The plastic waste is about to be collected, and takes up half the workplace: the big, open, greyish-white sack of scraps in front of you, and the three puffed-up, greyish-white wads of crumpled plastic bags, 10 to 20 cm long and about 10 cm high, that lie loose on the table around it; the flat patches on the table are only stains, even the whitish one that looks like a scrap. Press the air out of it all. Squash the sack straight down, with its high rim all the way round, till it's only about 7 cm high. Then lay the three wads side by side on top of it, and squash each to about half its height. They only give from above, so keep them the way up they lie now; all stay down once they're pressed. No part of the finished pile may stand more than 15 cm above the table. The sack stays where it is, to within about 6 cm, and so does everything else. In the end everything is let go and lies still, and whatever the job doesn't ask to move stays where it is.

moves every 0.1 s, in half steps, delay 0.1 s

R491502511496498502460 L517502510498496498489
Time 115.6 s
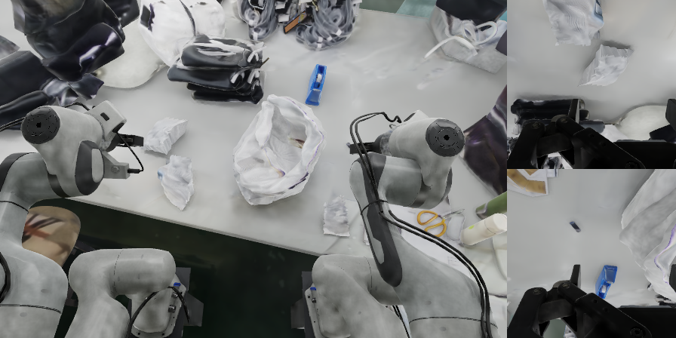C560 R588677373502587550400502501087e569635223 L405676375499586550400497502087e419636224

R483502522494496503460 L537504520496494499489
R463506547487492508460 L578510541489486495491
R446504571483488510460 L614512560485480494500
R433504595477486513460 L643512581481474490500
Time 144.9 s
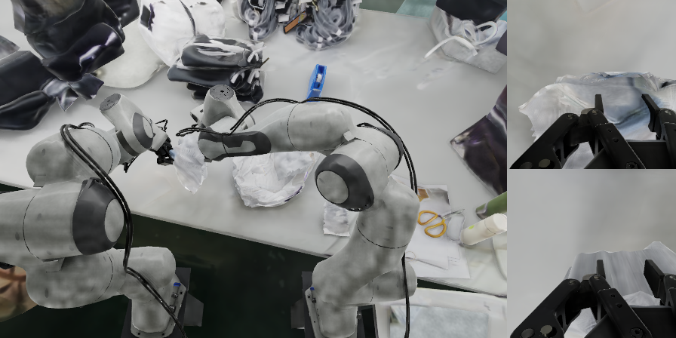C560 R457731400476597501501501400044e556623328 L426731397527596509483495599044e420608289

R570486459500490514500 L691490462493502495500
R568486463502490514500 L689490466495500495500
R566484466502490514500 L688490471497500494500
R564484466504490514500 L686490473497500494500
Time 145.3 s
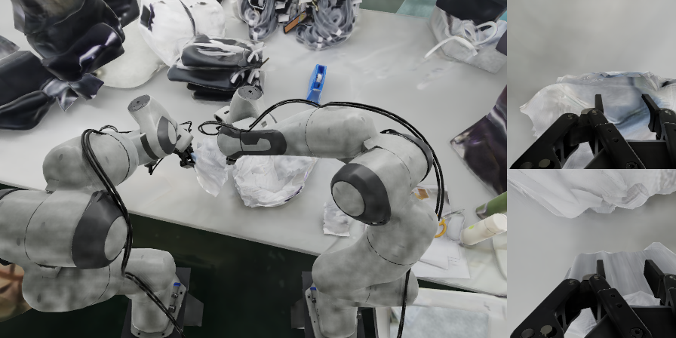C560 R479732397476597497503498400044e562616317 L448731393527596506483498598044e423608287

R563484468504490514500 L684490475497500494500
R565484468504490514500 L685492477497500494500
R565482470503490512500 L687492479497498494500
R567482472503490510500 L687494481495498495500
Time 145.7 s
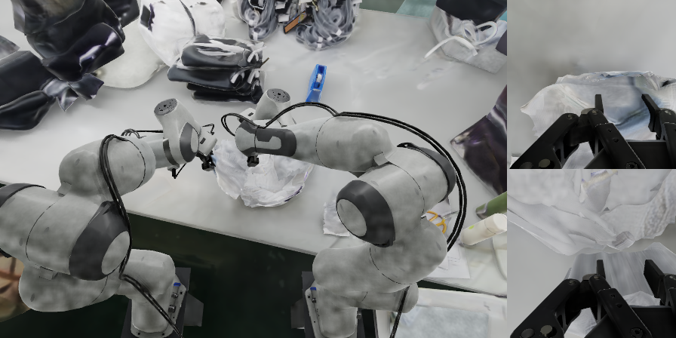C560 R496732395475597497505498400044e564612307 L465730391526596507481498598044e425608286

R569482473501490510500 L685496483495498493500
R553500475501490510500 L651514483495500493500
R535516477499490510500 L619530483495500495500
R502532480499492510500 L585546487495502495500
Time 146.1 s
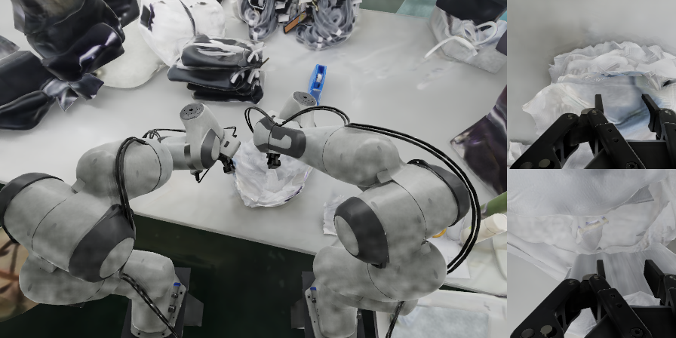C560 R515732393475597498507500400044e562610297 L484731388527596508479498598044e428608289

R480540486499492510500 L562552494495500495500
R467530492499494510500 L548540500495500495500
R459518495499494512500 L543526503
R457508495499494512500 L541512503
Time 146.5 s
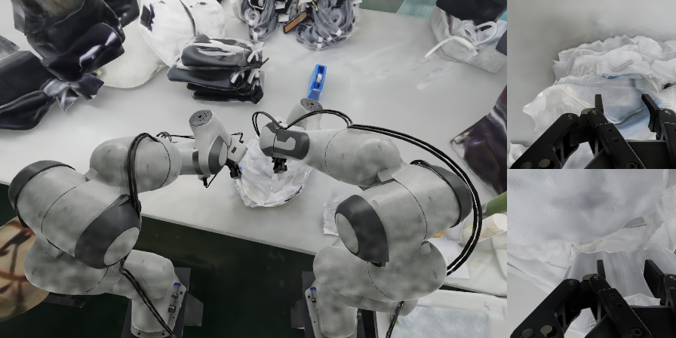C560 R520737392475597498508500400044e563610297 L488737386527596506479500598044e429609294

R457502497499494510500 L541502503
R457500497499494510500 L541498505
R457500497499494510500 L541496505
R457500497499494510500 L541496505
R457500497499494510500 L541496505
R457516497499494510500 L541512505
R457532497499494510500 L541528505
R468540498499494510500 L530536500
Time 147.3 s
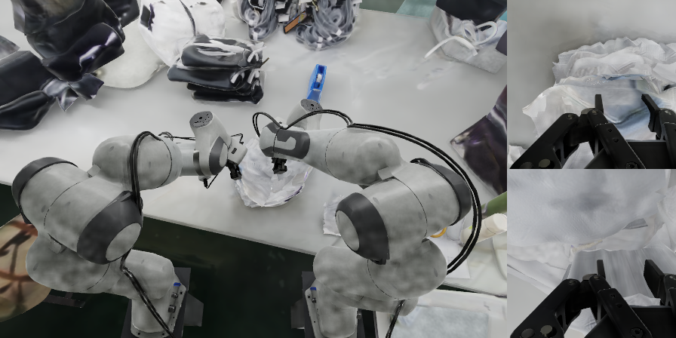C560 R520738392474597498508500400044e563610299 L488739386527596506478500598044e429609296

R480544498499494510500 L518540498
R499534504499494508500 L497528492
R519522508499494508500 L479516491
R517494508499494506460 L481486490502502498460
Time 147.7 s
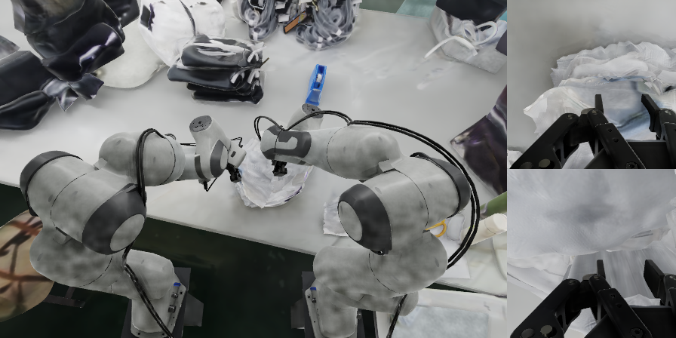C560 R520743392473596498508500400044e565610302 L488743386528596505479501598044e430610299

R511468507499494506460 L483462494502502500460
R502422502499496506460 L488414498502500500460
R496378499499496506468 L491378493500500500468
R500364502499496504478 L505374491499500504478
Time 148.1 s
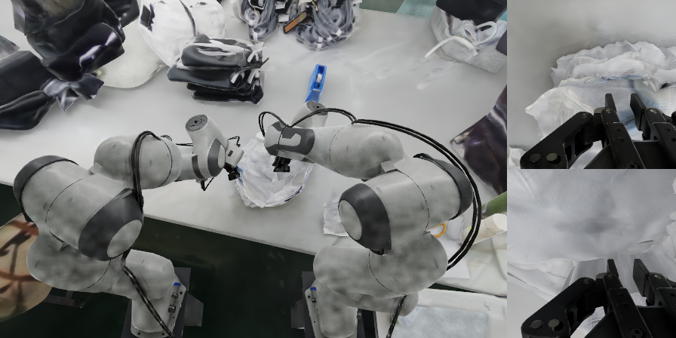C560 R523739393472596497509500400018e564610300 L487739386530595507480500598018e429609295

R506366503500498504486 L519384494497500508487
R528402513500512502500 L554428493494498517500
R545438523498528500500 L584470498491498525500
R569472538494542499500 L607508501490498530500
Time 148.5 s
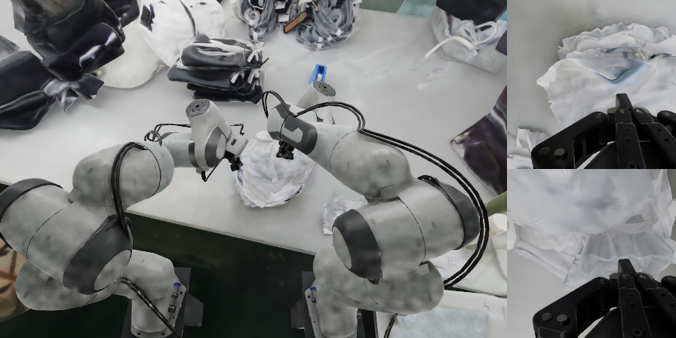C560 R526721396474596500506502400000e561609289 L491723386527596508480498598000e428608286

R587490552492552497500 L616532508488498530500
R600498562493556495500 L591566515489496522500
R604500572493556495500 L561592519488496514500
R585512568496550497500 L530602518491496507500
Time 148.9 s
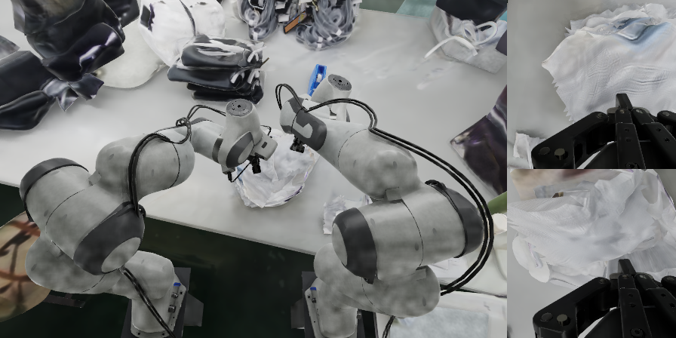C560 R538719401477597505483501401000e561609288 L505725384515599506481496598000e431609293

R566524562496544499500 L519600520494496503500
R538556546498528500500 L512580517
R518582534498516502500 L510566513
R503598522499506504500 L507560511
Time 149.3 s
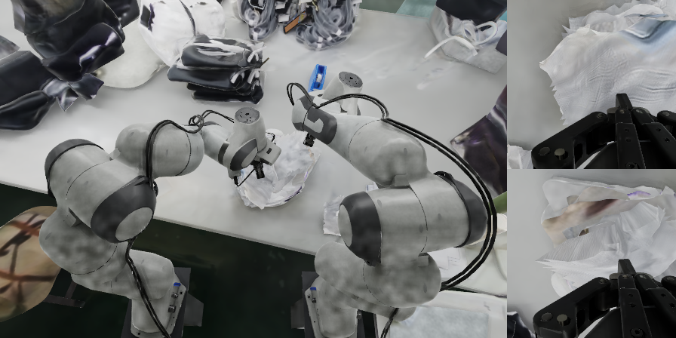C560 R551722409483598509459501409000e565609295 L508739385513599503480500598000e434612307

R498606512 L505560509
R493592507 L503560508
R490578503 L503562506
R488568501 L500550504
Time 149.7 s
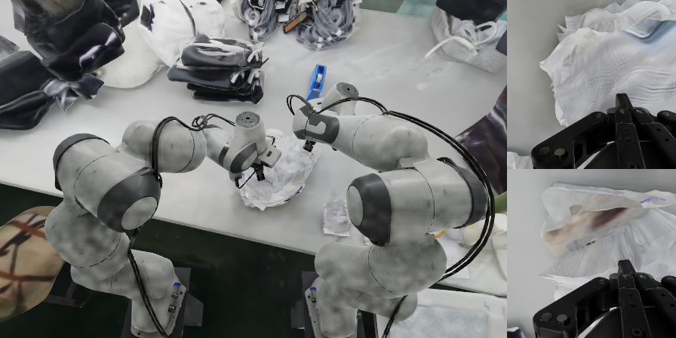C560 R553733411483598509457501410000e570610303 L509744386513599503480500598000e434613311

R488564499 L500542502
R486562500 L498542500
R486562500 L498542500
R486550498 L498542500
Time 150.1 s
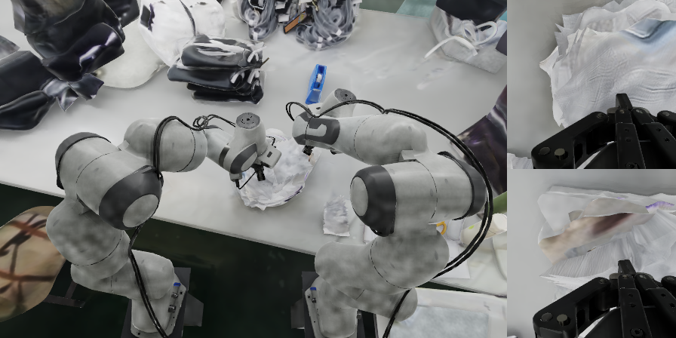C560 R553739412483598509457501410000e572611307 L509744386513599503480499598000e435614312

R486540498 L498540500
R486530498 L498540500
R486524498 L498540500
R488502498 L498540500
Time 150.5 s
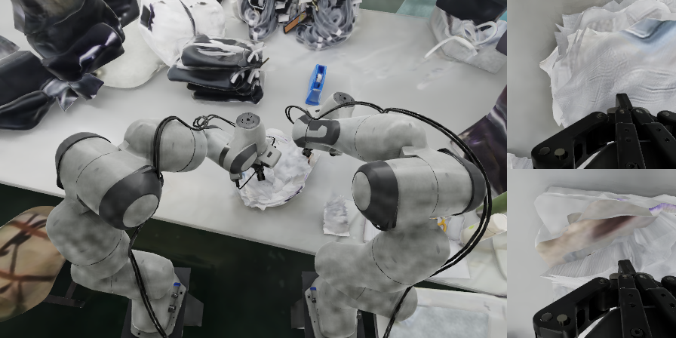C560 R553742412483598509457501410000e573612309 L509744386513599504480499598000e435614312

R488482498 L498540500
R487456496498500502540 L498540500
R487430496498500502540 L498540500
R498408486496498502540 L498540500
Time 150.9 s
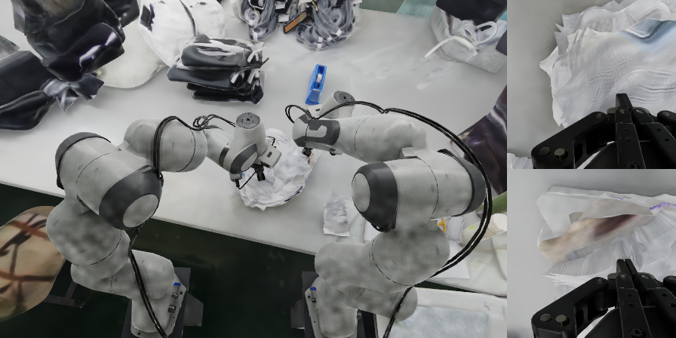C560 R553740412483598510457502410007e572612308 L509744386513599504480499598000e435614312

R509396479497498504540 L498540500
R522410465495502505540 L498540500
R531430456491506505540 L498540500
R543466428481520506540 L498540500
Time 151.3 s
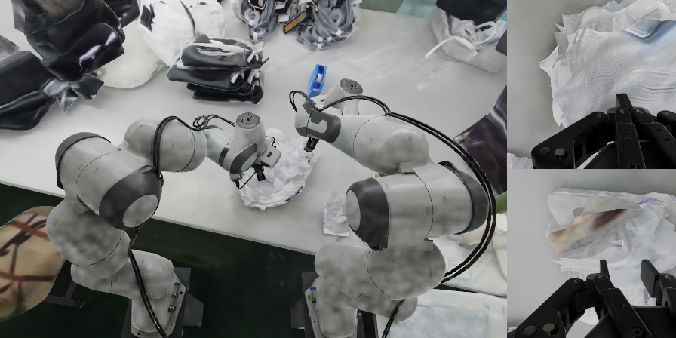C560 R554728411484598510456501410038e568610300 L509744386513599504480499598000e435614312

R552496403473534509540 L498540500
R565526377463550511532 L498540500
R573542358459560511524 L498540500
R574548350455566512515 L498540500
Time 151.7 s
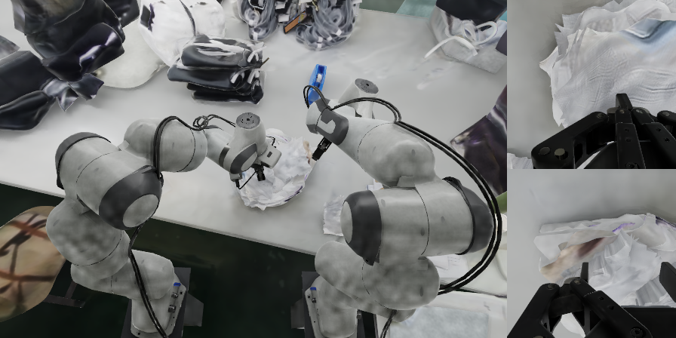C560 R564726398483598499440489421077e565609292 L509744386513599504480499598000e435614312

R572550346455570514506 L498540500
R566546353457568513500 L498540500
R561542359459566511500 L498540500
R545532388467554510500 L498540500
